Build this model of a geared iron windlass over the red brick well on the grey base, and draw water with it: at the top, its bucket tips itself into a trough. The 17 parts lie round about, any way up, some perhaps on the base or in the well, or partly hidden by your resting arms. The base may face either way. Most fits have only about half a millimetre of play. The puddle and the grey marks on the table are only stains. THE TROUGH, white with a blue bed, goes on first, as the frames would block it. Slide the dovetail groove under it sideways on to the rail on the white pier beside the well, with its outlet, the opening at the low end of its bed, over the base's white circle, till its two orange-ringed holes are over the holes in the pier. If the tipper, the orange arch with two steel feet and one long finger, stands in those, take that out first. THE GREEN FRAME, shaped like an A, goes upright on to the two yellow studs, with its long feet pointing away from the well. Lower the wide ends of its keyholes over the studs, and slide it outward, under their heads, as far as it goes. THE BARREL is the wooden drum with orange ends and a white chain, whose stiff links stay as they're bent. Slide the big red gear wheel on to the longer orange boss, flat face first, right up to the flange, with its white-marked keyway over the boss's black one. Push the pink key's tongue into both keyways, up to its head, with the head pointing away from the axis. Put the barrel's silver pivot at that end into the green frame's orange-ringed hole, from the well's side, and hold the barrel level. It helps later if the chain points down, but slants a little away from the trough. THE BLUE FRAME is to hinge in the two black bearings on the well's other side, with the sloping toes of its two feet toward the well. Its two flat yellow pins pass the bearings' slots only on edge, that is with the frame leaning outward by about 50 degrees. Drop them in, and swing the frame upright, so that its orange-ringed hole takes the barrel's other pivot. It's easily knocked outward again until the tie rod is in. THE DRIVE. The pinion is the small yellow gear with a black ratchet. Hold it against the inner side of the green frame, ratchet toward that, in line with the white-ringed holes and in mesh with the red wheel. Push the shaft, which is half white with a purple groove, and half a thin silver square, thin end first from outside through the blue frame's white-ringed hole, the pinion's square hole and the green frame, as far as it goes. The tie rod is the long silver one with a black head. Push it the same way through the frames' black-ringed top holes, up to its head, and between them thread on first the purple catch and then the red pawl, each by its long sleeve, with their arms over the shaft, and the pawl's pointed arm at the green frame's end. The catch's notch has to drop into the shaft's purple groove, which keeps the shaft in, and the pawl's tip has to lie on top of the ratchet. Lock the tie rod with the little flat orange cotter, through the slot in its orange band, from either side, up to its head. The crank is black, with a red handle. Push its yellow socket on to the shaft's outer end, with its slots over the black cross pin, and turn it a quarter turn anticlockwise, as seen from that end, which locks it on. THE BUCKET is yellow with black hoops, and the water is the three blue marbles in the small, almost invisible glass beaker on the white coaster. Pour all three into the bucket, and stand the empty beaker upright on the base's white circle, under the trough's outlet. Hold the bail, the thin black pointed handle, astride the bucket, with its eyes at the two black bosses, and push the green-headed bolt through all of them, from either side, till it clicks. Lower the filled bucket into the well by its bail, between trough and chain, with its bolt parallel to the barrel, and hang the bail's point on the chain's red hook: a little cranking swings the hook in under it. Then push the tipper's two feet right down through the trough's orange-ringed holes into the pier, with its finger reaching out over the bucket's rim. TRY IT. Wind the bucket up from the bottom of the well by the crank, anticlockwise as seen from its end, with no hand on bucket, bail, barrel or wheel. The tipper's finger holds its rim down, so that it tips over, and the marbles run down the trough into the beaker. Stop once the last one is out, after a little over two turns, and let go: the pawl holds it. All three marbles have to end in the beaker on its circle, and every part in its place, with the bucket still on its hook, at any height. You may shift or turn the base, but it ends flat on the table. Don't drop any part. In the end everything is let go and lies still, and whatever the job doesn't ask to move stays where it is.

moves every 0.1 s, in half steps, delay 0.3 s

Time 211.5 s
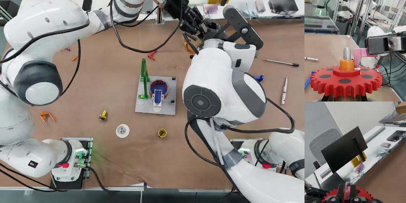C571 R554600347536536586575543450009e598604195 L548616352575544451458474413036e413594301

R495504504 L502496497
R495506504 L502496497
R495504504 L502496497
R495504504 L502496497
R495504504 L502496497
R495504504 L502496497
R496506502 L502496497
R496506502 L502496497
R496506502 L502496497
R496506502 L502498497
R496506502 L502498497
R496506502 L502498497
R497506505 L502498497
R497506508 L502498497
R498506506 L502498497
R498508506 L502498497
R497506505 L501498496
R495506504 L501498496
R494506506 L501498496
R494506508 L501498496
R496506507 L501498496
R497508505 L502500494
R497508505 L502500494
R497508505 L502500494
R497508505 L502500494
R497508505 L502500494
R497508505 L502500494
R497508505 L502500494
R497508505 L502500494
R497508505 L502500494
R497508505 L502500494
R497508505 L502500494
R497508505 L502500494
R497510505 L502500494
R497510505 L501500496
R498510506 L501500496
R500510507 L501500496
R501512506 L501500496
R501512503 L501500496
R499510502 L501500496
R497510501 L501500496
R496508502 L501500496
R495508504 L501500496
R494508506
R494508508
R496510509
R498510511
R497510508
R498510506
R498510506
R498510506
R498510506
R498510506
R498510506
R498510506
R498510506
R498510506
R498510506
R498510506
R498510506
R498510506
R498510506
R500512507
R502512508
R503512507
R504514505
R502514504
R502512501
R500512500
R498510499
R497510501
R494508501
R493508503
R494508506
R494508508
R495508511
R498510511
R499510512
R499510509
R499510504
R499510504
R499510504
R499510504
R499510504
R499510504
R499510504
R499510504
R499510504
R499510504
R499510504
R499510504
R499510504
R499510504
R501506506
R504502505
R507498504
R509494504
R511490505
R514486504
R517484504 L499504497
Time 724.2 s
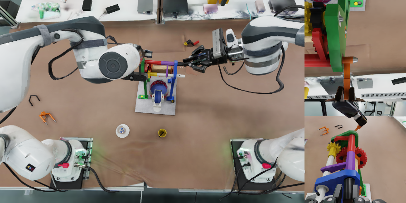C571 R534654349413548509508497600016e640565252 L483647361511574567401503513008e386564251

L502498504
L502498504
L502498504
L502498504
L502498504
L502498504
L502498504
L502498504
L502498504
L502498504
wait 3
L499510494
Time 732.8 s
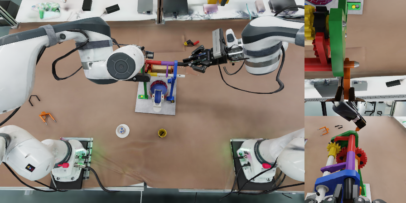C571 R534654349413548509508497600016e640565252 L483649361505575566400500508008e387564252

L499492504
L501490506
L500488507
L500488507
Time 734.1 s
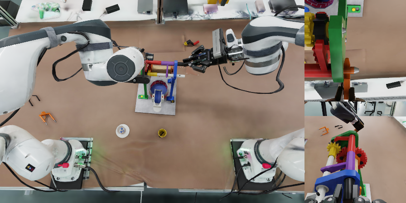C571 R534654349413548509508497600016e640565252 L483651359505575566400500508008e387564252

L501492503
L501490506
L501490506
L501490506
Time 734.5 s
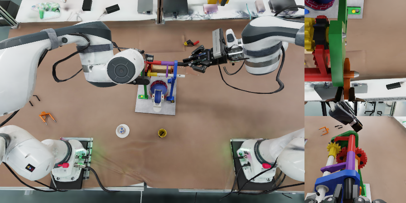C571 R534654349413548509508497600016e640565252 L483652358505575566400500508008e387564252

L501490506
L501490506
L501490506
L501490506
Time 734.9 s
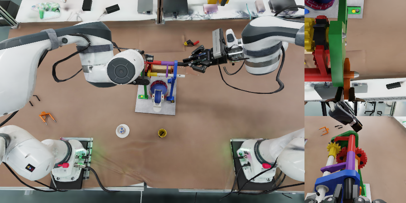C571 R534654349413548509508497600016e640565252 L483652358506575566400500508008e387564252

L501490506
L501490506
L501490506
L501490506
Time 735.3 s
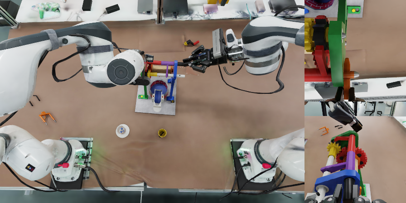C571 R534654349413548509508497600016e640565252 L483652358506574567400500508008e387564252

L501490506
L501490506
L499492504
L501494503
L499494502
L500496500
L498498499
hold
L498500496
L498502496
L498502496
L498502496
L498502496
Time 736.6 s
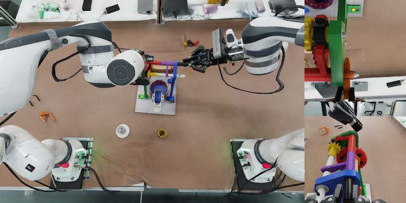C571 R534654349413548509508497600016e640565252 L483651358506574567400500508008e387564252

L498502496
L498502496
L498502496
L498502496
L498502496
L498502496
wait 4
L499502497500498500514
L499502497500498500514
L499502497500498500514
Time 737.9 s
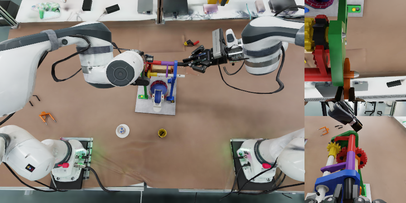C571 R534654348413548509508497600016e640565252 L483651358506574567400501508008e387564251

L498504499
L493508503
L492512504
L493514507
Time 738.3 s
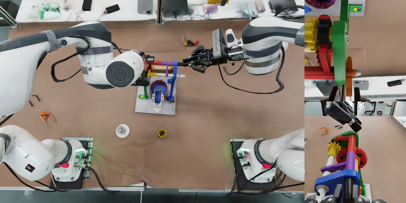C571 R534654348413548509508497600016e640565252 L484651358507573568400501509022e387564251

L493514507
L493514507
L494514506
L494514506
L494512508
L495510511
L494506513
L494504516
L496504514
L497506512
L498508513
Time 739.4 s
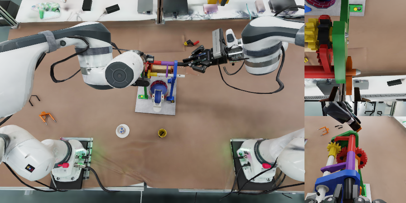C571 R534654348413548509508497600016e640565252 L484650357507573568400502509022e386564250

L498510513
L498510513
L499510512
L499510512
L499510512
L499510512
L499510512
L501510510
L503510509
L504508508
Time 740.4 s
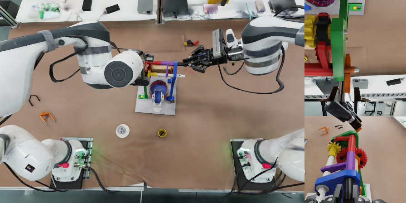C571 R534654348413548509508497600016e640565252 L483649358507573568400502508022e386564250

L506506506
L505504503
L503502502
hold
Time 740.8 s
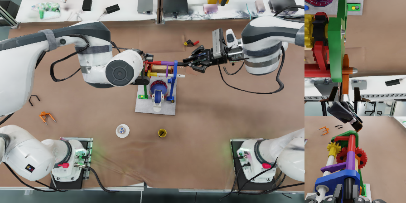C571 R534654348413548509508497600016e640565252 L483650358506573568400501507022e386564251

hold
L503492499
R503500499 L503482499
L502474497
R504500501 L501470491
R506500499 L499462480
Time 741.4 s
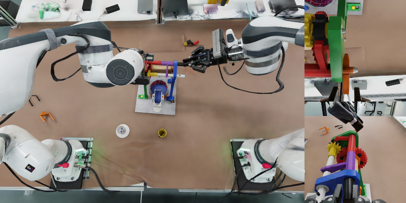C571 R534654348413548509508497600016e640565252 L483650359506573568400501508022e387564251

R506500499 L496458473
R507500500 L495454465
R507500500 L493464467
R506500499 L493468467
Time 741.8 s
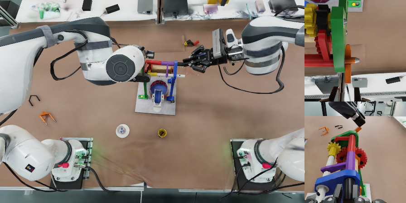C571 R534654349413548509508497600016e640565252 L484646360505573568400500508022e386564251

R506500499 L492474468
R506500499 L494478469
R506500499 L493478471
R506500499 L493478471
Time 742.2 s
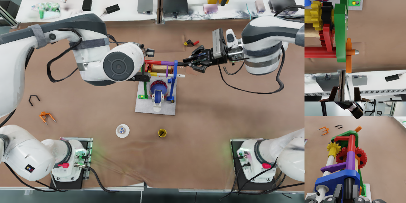C571 R534654349413548509508497600016e640565252 L484641358505573568400500508022e385564248

R506500499 L493478471
R506500499 L493478471
R506500499 L493484474
R506500499 L494488477
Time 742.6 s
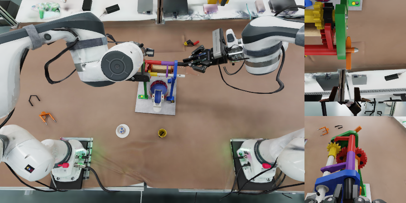C571 R534654349413548509508497600016e640565252 L483639357505573568400500508022e384564247

R506500499 L496492478
R504500498 L494496479
R504500498 L495496482
R504500498 L496498485
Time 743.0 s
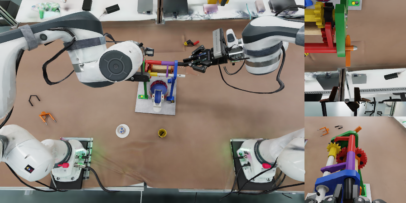C571 R534654349413548508508498600016e640565252 L483637356505573568400500508022e383564246

R504500498 L496498485
R504500498 L496498485
R504500498 L494498487
L494498487
L494498487
L494498487
L494498487
L494498487
L495500489
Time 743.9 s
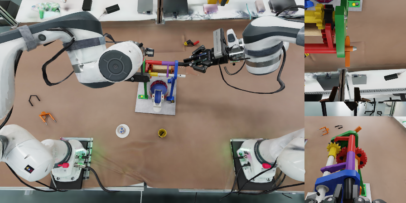C571 R535654349413548508508498600016e641565252 L483636355505573568400500508022e383564245

L494502494
L495504497
L497504498
L498504499
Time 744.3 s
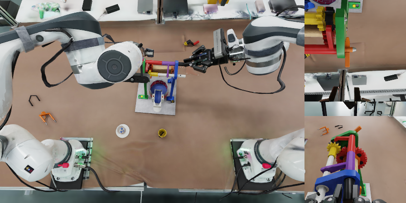C571 R535654349413548508508498600016e641565252 L483636354506574567400501508022e382564244

L498504499
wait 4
R498500499500500500518
R498500499500500500518
R498500499500500500518
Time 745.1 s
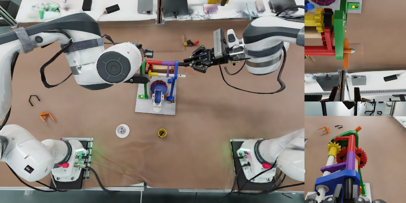C571 R535654348413548508508497600016e641565252 L483636353505574567400500507022e382564244

R498498499500500500510
hold
hold
hold
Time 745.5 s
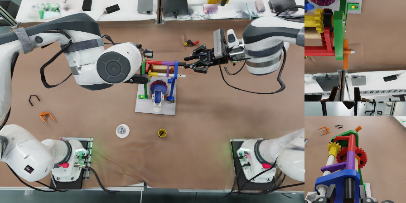C571 R535654348413548508508498600034e641565252 L482636353505574567400500507022e382564244

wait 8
R517490499 L503482499496496495508
R536480497 L505462496492490490508
R555470496 L507452493487480484508
R567462494 L507448493482470481500
R568456488 L508456491477464477500
R567452482 L512468489476460474500
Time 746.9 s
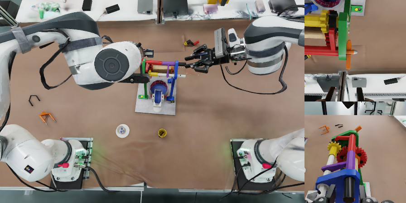C571 R537653349414549509508497600034e642565250 L483635352507575565400505505029e381564243

R564442495489504505500 L516480491475460473500
R562434505479512506500 L517488489475460473500
R545446508481510507500 L517496497481468482500
R540458519474516507500 L518500498479468481500
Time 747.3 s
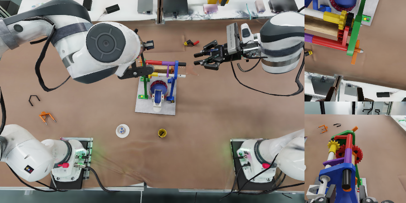C571 R546647349414550510510497599034e647566243 L484628349507581558402517488030e381564243

R537472532467520507500 L521504497476464479500
R537484546459526507500 L523506494473460475500
R534488557457528507500 L524506497472458474500
R531496562455530506517 L525508495470458473500
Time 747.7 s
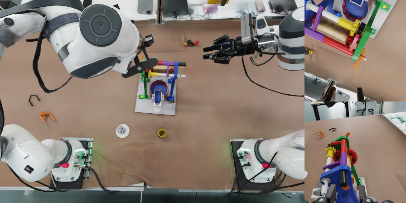C571 R554639351414550513519507598034e650567237 L485626347509586551408527470030e381564243

R526504568453530505517 L523510494469458474500
R521514572453528505516 L523514494469458474500
R519522575452528504500 L523516494469458474500
R519528580452528504500 L523518494470458473500
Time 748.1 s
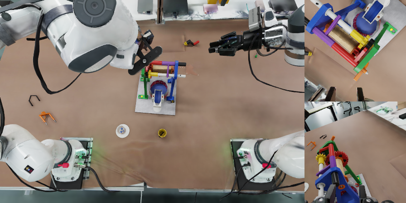C571 R560637357415550518535527590040e650567237 L487626344514590541421535450030e381564244

R518530582452528504500 L521520494472458474500
R516532580453530505500 L521524494472456474500
R516532580453530505500 L521530494472456474500
R516536580453530505500 L521538494473458472500
